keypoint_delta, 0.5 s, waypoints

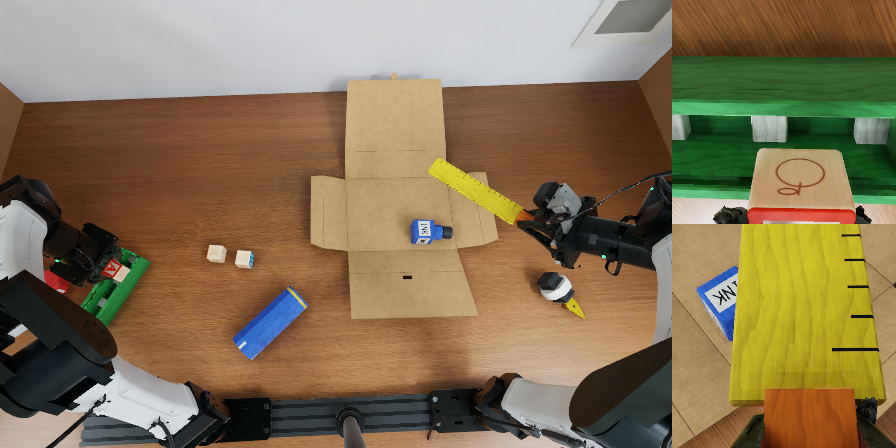R 323 605 246, -61 62 50, 62 -1 78, 20. L -442 716 193, 2 100 -5, 44 3 90, 30. Camera 797, -1 93 37, 100 1 0

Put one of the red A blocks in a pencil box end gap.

R500500500503500503497500496 L501488501491499506496501515
